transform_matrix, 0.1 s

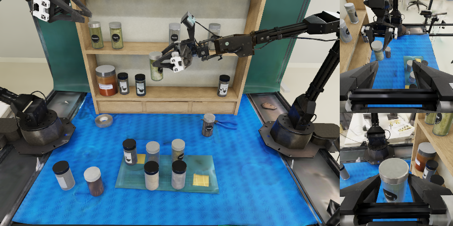R 71 42 310, 9 95 -29, 100 -9 0, 41. L -2 227 464, -1 -94 -35, -100 1 1, 53. Camera -621 5 603, 81 -1 -59, 0 -100 2
right matrix: 0.023 0.996 0.090 0.071 0.284 -0.093 0.954 0.042 0.958 0.004 -0.285 0.310; gripper: 0.041
left matrix: 0.006 -1.000 -0.009 -0.002 -0.350 0.007 -0.937 0.227 0.937 0.009 -0.349 0.464; gripper: 0.053

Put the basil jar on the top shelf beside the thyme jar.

right matrix: 0.062 0.961 0.269 0.095 0.270 -0.275 0.923 0.064 0.961 0.016 -0.276 0.330; gripper: 0.030
left matrix: 0.007 -1.000 -0.009 -0.002 -0.351 0.006 -0.936 0.227 0.936 0.009 -0.351 0.464; gripper: 0.054
